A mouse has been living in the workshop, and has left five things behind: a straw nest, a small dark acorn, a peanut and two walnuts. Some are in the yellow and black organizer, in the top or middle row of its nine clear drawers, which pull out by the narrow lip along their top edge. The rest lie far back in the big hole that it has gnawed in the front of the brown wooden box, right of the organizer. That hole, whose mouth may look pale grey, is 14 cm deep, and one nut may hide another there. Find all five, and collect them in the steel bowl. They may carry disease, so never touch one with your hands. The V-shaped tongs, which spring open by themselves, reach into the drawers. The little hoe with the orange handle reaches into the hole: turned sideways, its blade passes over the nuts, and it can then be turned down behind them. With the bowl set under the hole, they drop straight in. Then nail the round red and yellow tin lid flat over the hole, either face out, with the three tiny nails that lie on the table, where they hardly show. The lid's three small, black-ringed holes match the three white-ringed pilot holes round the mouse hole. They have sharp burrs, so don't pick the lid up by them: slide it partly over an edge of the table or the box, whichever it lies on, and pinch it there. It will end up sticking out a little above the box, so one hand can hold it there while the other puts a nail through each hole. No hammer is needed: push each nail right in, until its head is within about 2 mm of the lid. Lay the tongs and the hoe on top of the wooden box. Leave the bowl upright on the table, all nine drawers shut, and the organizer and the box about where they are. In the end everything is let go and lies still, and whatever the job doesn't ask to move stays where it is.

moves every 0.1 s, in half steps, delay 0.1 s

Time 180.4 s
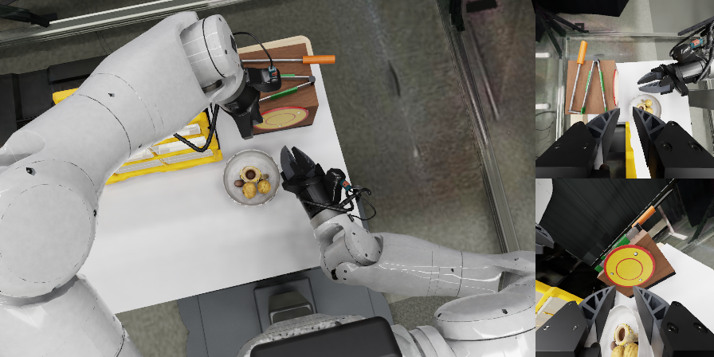C579 R508726310458525587570570514030e611685240 L493694320528596505519499402030e445587257

done
